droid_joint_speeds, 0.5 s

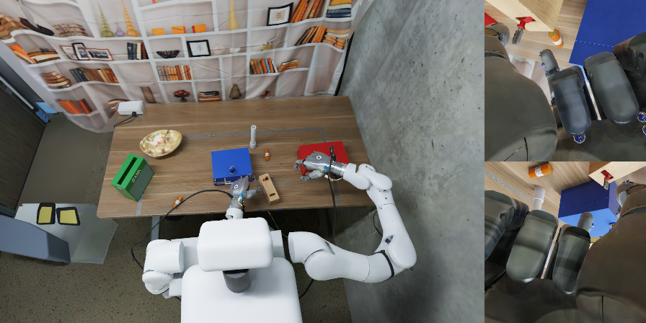R joints -101 -69 37 -98 -9 51 20, 382 -308 213, 6 35 -94, -90 -38 -20, 34, tips -56 -138 236, -55 -180 235, -27 -142 136, -6 -143 132, 16 -145 129. L joints 67 20 57 -125 47 52 12, 389 -117 102, 27 -66 -71, 92 40 -2, 38, tips -50 146 227, -49 193 228, -21 153 127, 0 156 123, 20 157 118. Camera -143 -14 1345, 47 -3 -88, -8 -100 -1

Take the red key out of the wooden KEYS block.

[0.00, 0.00, 0.00, 0.00, 0.00, 0.00, 0.00, 0.62, 0.000, 0.000, 0.000, 0.000, 0.000, 0.000, 0.000, 0.000, 0.000, 0.000, 0.000, 0.000, 0.000, 0.000, 0.000, -0.18, -0.26, 0.05, 0.31, 0.02, 0.03, 0.01, 0.69, 0.004, 0.008, -0.002, 0.002, -0.005, -0.001, 0.000, 0.000, 0.000, 0.000, 0.000, 0.000, 0.000, 0.000, 0.000]
